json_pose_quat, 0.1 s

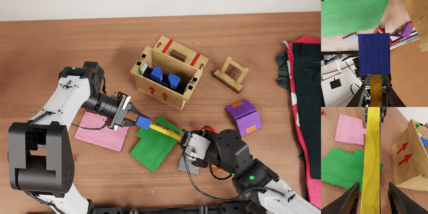R 218 -43 129, 54 68 -49, 84 -43 33, 36. L 269 77 151, -24 -83 -50, 84 -43 32, 25. Camera 24 31 896, 36 -1 -93, -4 -100 0
{"right": {"position": [0.218, -0.043, 0.129], "rotation": [0.125, -0.690, -0.521, -0.487], "gripper": 0.036}, "left": {"position": [0.269, 0.077, 0.151], "rotation": [0.371, 0.779, 0.382, -0.333], "gripper": 0.025}}

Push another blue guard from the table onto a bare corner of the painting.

{"right": {"position": [0.217, -0.043, 0.137], "rotation": [0.122, -0.684, -0.520, -0.497]}, "left": {"rotation": [0.371, 0.778, 0.381, -0.333], "gripper": 0.000}}
